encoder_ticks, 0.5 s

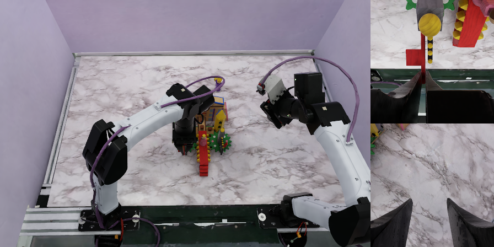R joints 8 66 65 -48 -13 -37, 296 -248 208, 61 30 -74, 67 -69 27, 46. L joints -49 107 94 -77 -1 -48, 200 48 124, 0 0 -100, 0 -100 0, 5. Camera -166 52 944, 50 -1 -87, -1 -100 0
2135,2803,2791,1505,1901,1622,46,1491,3260,3118,1167,2040,1503,5

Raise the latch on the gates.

2135,2803,2791,1505,1901,1622,46,1494,3263,3121,1163,2046,1506,0
